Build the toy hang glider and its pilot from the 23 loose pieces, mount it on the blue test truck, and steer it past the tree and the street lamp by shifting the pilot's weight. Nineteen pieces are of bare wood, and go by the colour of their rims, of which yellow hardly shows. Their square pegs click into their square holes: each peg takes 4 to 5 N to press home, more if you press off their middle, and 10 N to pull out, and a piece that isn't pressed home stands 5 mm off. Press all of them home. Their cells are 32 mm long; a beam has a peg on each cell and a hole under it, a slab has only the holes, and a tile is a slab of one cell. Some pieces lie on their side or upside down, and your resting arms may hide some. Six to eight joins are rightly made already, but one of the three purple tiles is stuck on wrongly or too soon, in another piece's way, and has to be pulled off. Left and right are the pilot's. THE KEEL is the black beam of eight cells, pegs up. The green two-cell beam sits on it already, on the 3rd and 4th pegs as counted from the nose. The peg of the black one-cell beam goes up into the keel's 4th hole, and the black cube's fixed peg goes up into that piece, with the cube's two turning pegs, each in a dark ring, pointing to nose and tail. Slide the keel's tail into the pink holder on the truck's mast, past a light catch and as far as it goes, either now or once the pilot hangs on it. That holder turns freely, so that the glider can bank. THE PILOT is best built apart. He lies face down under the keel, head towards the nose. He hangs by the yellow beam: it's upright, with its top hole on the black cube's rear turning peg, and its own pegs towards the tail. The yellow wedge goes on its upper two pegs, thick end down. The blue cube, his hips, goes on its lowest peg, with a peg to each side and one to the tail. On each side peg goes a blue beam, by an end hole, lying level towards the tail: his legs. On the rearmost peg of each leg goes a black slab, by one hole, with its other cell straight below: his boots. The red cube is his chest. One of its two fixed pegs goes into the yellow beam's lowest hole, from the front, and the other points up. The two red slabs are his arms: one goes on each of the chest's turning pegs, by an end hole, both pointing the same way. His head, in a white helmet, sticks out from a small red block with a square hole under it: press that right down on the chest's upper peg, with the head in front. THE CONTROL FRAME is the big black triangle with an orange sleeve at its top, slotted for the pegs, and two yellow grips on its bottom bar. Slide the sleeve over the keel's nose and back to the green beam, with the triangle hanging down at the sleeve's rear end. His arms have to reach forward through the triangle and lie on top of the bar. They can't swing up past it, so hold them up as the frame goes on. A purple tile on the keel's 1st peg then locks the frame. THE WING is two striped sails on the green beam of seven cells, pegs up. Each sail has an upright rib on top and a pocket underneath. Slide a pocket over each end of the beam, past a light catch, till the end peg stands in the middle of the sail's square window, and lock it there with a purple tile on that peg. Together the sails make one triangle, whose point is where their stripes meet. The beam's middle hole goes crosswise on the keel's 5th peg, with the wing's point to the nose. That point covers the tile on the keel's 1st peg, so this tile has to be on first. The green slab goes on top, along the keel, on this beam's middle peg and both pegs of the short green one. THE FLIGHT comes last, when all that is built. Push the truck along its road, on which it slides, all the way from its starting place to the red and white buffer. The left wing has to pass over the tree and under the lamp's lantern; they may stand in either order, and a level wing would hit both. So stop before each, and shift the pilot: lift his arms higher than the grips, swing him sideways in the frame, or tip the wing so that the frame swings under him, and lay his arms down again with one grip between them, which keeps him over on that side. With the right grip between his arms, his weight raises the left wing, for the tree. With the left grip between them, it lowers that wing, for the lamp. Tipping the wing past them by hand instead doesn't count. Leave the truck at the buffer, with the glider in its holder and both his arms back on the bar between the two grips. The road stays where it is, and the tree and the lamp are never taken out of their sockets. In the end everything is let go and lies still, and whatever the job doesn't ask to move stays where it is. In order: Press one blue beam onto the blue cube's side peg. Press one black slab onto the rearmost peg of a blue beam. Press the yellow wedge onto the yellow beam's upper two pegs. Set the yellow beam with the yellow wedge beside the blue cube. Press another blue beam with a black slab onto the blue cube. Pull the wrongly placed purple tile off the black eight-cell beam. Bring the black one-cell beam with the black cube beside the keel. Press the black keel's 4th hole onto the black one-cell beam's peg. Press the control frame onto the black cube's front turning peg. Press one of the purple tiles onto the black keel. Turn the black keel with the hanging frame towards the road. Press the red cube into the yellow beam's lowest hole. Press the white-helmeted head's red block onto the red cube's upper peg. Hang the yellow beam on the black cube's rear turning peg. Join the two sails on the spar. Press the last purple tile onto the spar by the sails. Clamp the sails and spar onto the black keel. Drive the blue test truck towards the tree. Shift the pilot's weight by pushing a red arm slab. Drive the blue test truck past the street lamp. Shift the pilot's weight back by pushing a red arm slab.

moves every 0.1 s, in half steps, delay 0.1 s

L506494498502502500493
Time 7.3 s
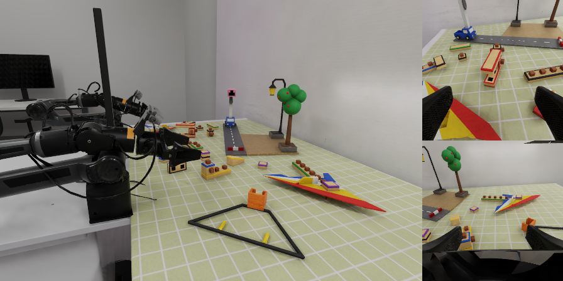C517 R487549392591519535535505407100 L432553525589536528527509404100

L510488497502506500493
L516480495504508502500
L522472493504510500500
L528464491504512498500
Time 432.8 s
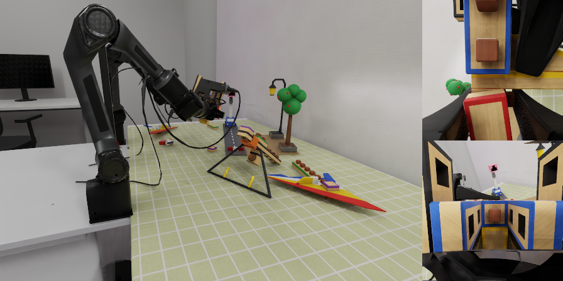C517 R494535455518519596595523478031 L500534464589512456469587462043

L502502500500498500514
L500504498
L498504496
L498504492
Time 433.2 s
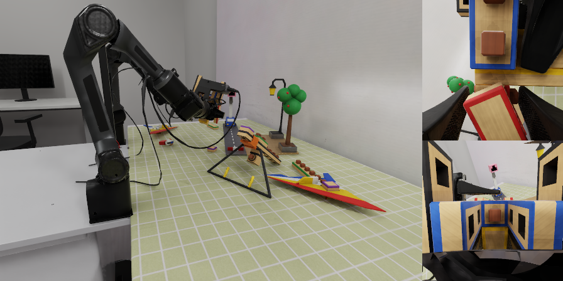C517 R494535455518519596595523478031 L500534465590512458470587460058

L496504492
L497504490
L497504490
L497504490
L496504492
L496504492
L496504492
L496504492
L496504492
L498504492
L498504492
L498504494
L498504494
L498504492
L496504492
L496504492
L498504492
L498504492
L498504494
L498504494
L496504494
L496504492
L496504492
L496504492
L496504492
L496504492
L476498509
L453494522500500500500
L430496536497496510500
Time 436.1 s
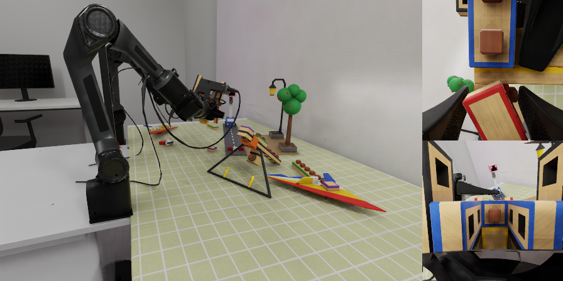C517 R494535455518519596595524478031 L499534465590512458470587461058

L421496548495490520500
L421508554494484534500
L423522556494480546500
L423538560491474558500
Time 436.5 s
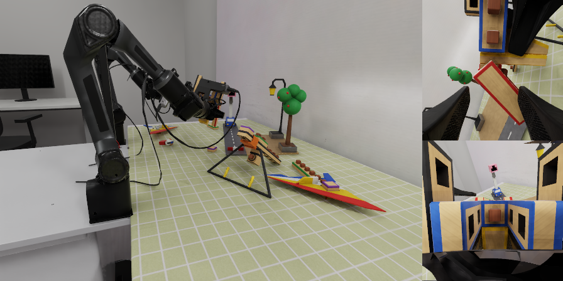C517 R494535455518519596595524478031 L487533472590521462463583458058

L421548562489470564500
L417558564488464569500
L413566562488462573500
L415566558490460574500
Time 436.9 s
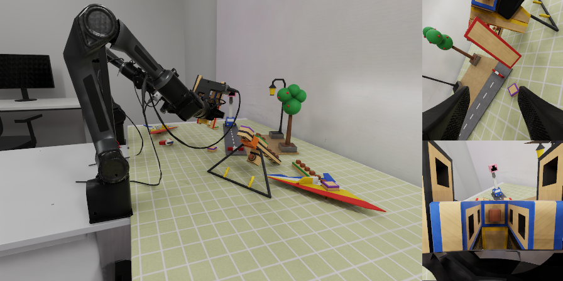C517 R494535455518519596595524478031 L475540482583550475445565447058

L419560554492460572500
L425556550494460570500
L428556546494460570500
L434554545498460570500
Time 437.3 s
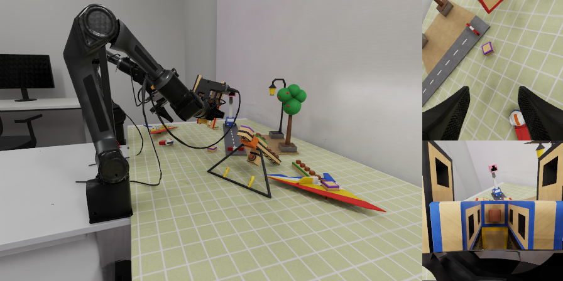C517 R494535455518519596595524478031 L462550491561579489437539433058

L436558543500460572500
L442554537502462570500
L446550533503464566500
L455546528503468560500
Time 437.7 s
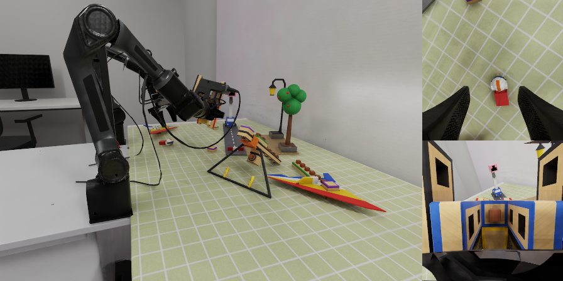C517 R494535455518519596595524478031 L452558498528596500443517420058

L459544526503472554500
L467546520504478544500
L471548517504482534500
L482532509503488520500
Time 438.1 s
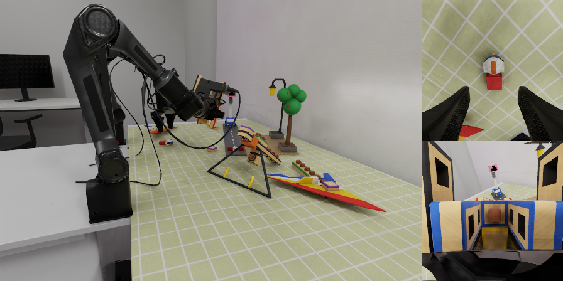C517 R494535455518519596595524478031 L447566501501600504452504413058

L488516505501492510500
L490506503500496506500
L492504504500496506500
L492504504
